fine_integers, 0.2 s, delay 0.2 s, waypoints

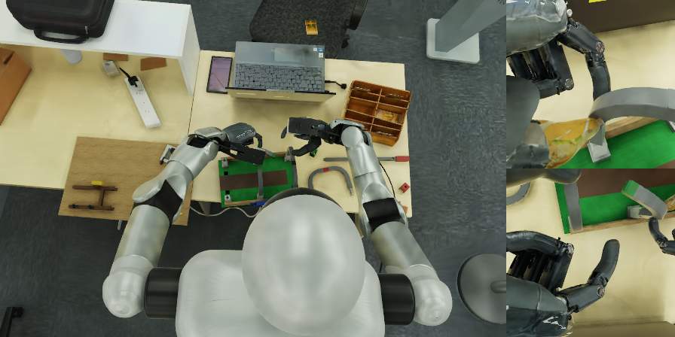R 451 -52 197, -45 64 -63, 87 46 -16, 55, tips 24 100 131, 18 160 138, 2 107 74, -19 110 78, -39 109 74. L 456 45 118, -30 -42 -86, -87 48 7, 13, tips 56 -117 111, 55 -137 127, 28 -105 67, 7 -114 72, -12 -119 68. Camera -21 46 1323, 33 1 -94, 3 -100 0
45098,-5192,19723,-12470,-19072,-4023,5493,2448,9982,13054,1840,16007,13761,198,10716,7406,-1950,11012,7757,-3949,10867,7430,45644,4486,11808,13550,-22567,2903,1277,5557,-11703,11058,5525,-13688,12686,2834,-10487,6743,723,-11399,7181,-1246,-11920,6791

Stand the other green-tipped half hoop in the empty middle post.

45030,-5161,19771,-12358,-19149,-4007,6043,2461,10043,13028,1836,15897,13759,198,10716,7405,-1950,11012,7757,-3949,10867,7430,45638,4686,11608,13517,-22598,3025,2994,5537,-11351,11337,5712,-14355,12843,2834,-10487,6742,723,-11399,7181,-1246,-11920,6791
